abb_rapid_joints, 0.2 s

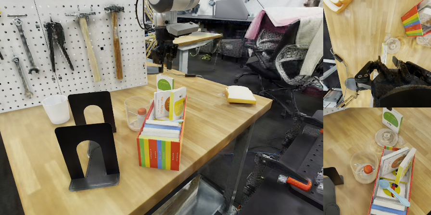R joints 1 40 -1 -95 1 135 -10, 687 -9 134, 0 0 -100, -12 99 0, 48. Camera 120 523 382, 65 -58 -49, -67 -74 -1
MoveAbsJ [0.6,39.6,-1.4,-95.0,1.3,135.5,-9.6], vmax, fine, tool0;
g_MoveTo 48.2;

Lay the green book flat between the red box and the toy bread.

MoveAbsJ [0.4,39.7,-1.3,-95.2,1.2,135.7,-9.6], vmax, fine, tool0;
g_MoveTo 47.6;
